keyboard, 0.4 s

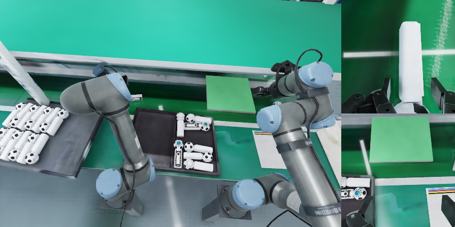R 438 621 534, 3 88 48, 100 1 -8, 87. L -279 1006 835, 43 90 8, 18 1 -98, 56. Camera 1039, 2 82 57, 100 -2 0

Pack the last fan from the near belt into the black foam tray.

L> f3 x1
